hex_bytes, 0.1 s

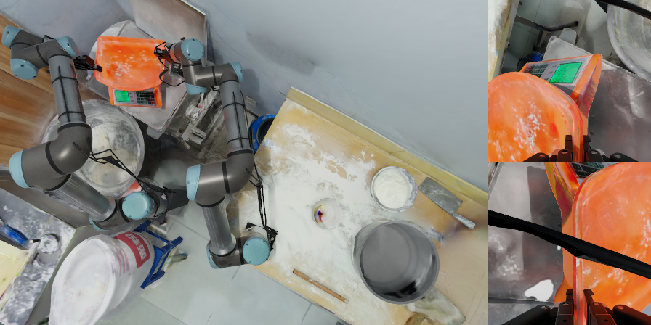R -355 1224 566, -58 77 27, -79 -61 6, 14. L -634 1220 512, 62 78 -5, -78 62 3, 12. Camera 1458, 0 100 8, 100 0 0

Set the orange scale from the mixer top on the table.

8057F77F3800800800FFD8047F3809800800800FED
